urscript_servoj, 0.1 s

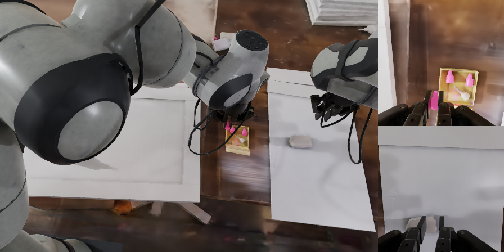R joints 27 9 -37 -138 11 145 -19, 489 -376 111, 1 1 -100, 0 -100 -1, 23. L joints -25 26 -15 -119 7 143 -49, 446 -96 72, -2 -3 -100, 7 -100 3, 13. Camera 2 11 865, 47 1 -88, 11 -99 4
servoj([0.4730, 0.1637, -0.6455, -2.4141, 0.1868, 2.5284, -0.3260]) # right
rq_move(188) # right
servoj([-0.4430, 0.4503, -0.2669, -2.0728, 0.1186, 2.5016, -0.8521]) # left
rq_move(217) # left

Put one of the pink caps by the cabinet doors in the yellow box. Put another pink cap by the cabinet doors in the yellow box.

servoj([0.4778, 0.1572, -0.6475, -2.4178, 0.1693, 2.5268, -0.3160]) # right
servoj([-0.5191, 0.5462, -0.2386, -1.9313, 0.1833, 2.4425, -0.9043]) # left
rq_move(255) # left
